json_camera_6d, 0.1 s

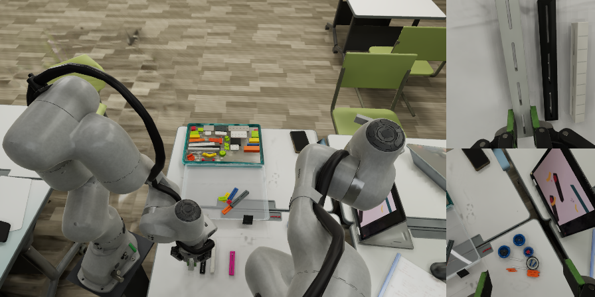R 355 65 908, 16 27 95, 92 30 -24, 87. L -109 393 1093, -4 67 74, 100 7 0, 20. Camera 1109, 0 -68 -74
{"right": {"position": [0.355, 0.065, 0.908], "rotation": [0.345, -0.918, 0.197, 0.925, 0.295, -0.241], "gripper": 0.087}, "left": {"position": [-0.109, 0.393, 1.093], "rotation": [0.053, -0.741, 0.669, 0.998, 0.069, -0.004], "gripper": 0.020}}

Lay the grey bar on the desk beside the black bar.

{"right": {"position": [0.355, 0.065, 0.908], "rotation": [0.345, -0.918, 0.197, 0.924, 0.295, -0.241], "gripper": 0.088}, "left": {"position": [-0.107, 0.404, 1.107], "rotation": [0.053, -0.743, 0.667, 0.998, 0.067, -0.005], "gripper": 0.000}}
